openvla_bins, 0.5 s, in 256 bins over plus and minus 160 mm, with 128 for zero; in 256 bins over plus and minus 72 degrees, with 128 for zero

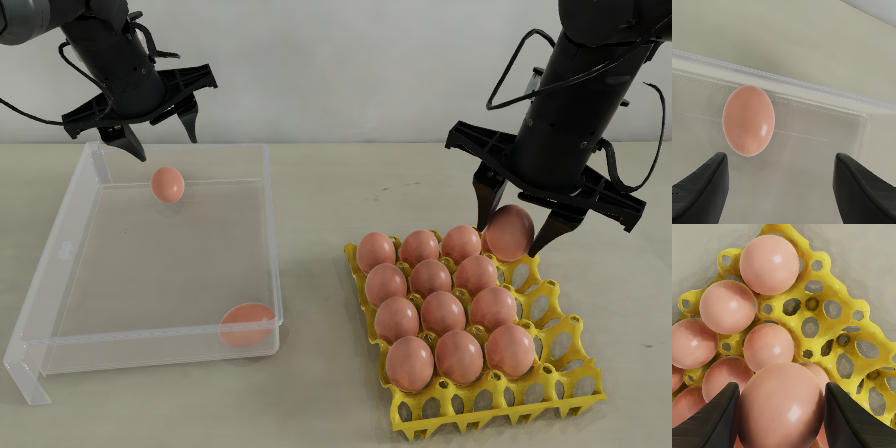R 164 4 499, -8 67 73, 82 46 -33, 44. L -205 -101 639, 8 47 88, 92 -37 12, 55. Camera 457, 1 -75 -66

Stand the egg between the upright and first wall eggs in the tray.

130 127 129 128 129 128 98 127 127 131 129 129 130 143
